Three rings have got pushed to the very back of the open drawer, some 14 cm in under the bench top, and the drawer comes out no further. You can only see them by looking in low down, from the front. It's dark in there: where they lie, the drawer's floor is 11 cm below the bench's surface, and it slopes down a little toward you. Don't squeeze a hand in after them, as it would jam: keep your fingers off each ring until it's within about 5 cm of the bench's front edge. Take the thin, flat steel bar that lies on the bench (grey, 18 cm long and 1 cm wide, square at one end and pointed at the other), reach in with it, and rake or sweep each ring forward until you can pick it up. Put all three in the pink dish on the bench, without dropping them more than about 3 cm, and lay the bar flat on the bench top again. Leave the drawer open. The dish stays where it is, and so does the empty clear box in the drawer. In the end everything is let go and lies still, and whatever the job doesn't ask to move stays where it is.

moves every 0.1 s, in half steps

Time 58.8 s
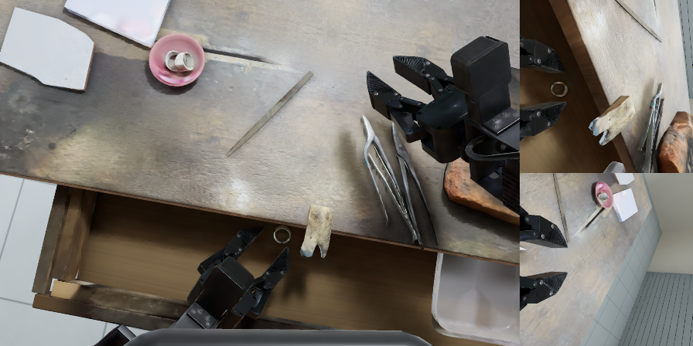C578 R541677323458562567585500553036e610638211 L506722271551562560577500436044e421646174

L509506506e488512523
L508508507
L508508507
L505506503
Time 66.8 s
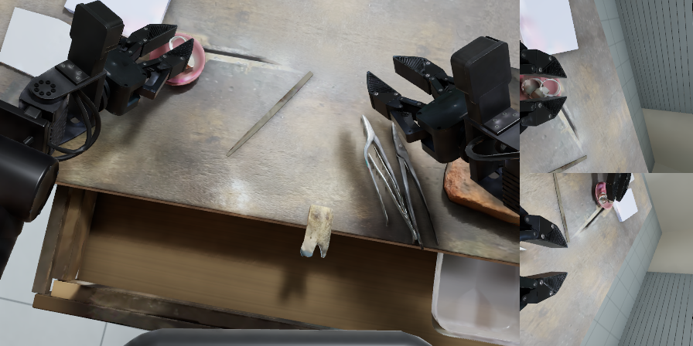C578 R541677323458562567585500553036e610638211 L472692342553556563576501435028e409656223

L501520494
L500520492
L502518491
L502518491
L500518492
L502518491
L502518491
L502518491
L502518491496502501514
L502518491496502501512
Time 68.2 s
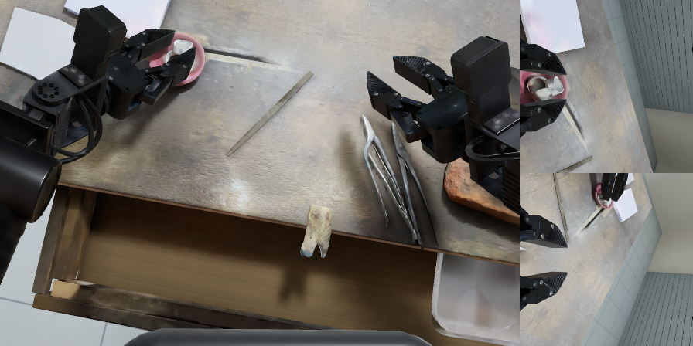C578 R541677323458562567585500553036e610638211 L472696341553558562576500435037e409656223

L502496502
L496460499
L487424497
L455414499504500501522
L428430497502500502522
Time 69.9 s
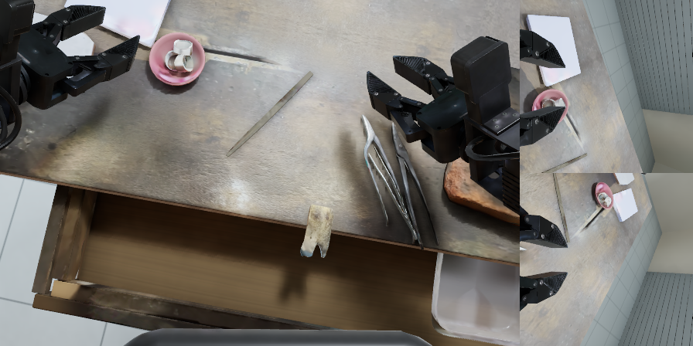C578 R541677323458562567585500553036e610638211 L454675338553557562576500435058e399651220

hold
hold
hold
hold
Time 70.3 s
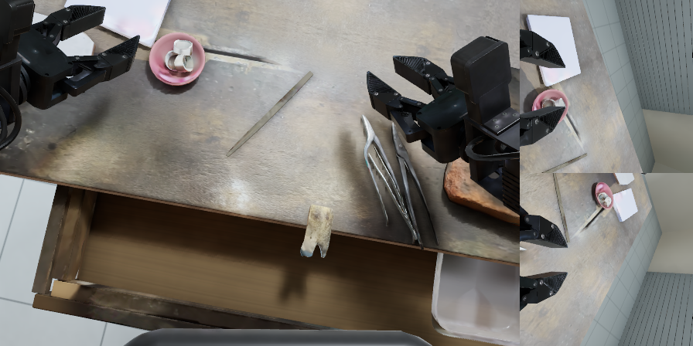C578 R541677323458562567585500553036e610638211 L454675338553557562576500435058e399651220

done
